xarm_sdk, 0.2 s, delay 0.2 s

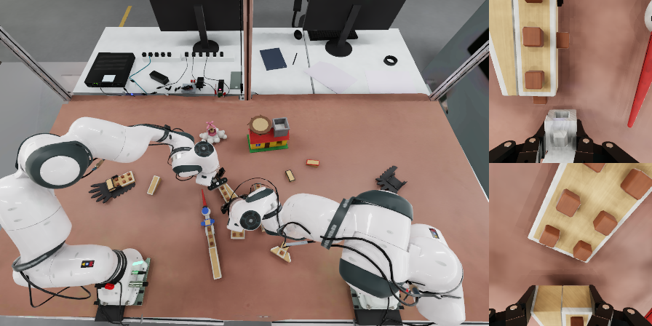R 295 71 29, 44 23 -87, -49 87 -2, 64. L 399 172 23, 2 3 -100, -51 86 2, 32. Camera 1 -1 1046, 44 1 -90, 1 -100 -1
right.set_servo_cartesian([295.2, 70.6, 29.0, -178.7, 29.4, -149.7])
right.set_gripper_position(611)
left.set_servo_cartesian([398.9, 171.8, 22.9, 178.8, 1.8, -149.5])
left.set_gripper_position(307)

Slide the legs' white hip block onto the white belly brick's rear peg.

right.set_servo_cartesian([295.8, 85.0, 8.8, -179.7, 29.9, -149.4])
right.set_gripper_position(233)
left.set_servo_cartesian([401.9, 164.3, 19.0, 180.1, 1.1, -149.4])
left.set_gripper_position(3)
